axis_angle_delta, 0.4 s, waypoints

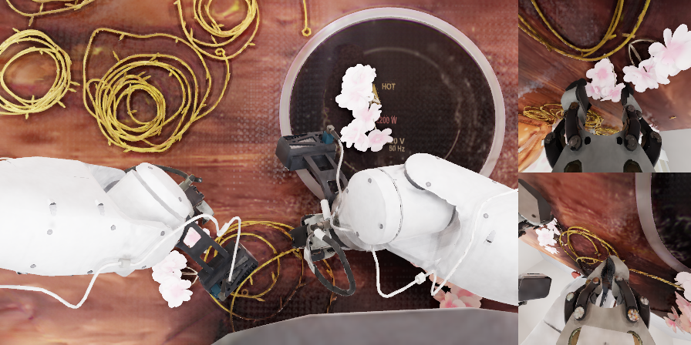R 273 -41 35, -5 38 -92, 15 -91 -39, 0. L 310 126 18, 8 -8 -99, -65 75 -11, 56. Camera 195 23 1038, 17 -1 -99, -7 -100 0

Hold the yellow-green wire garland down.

right position: -0.3 -0.3 -0.6; rotation: -0.72 0.67 -0.18 1.0
left position: -1.0 -1.0 0.0; rotation: -0.84 0.51 -0.17 0.3; gripper: 4.6
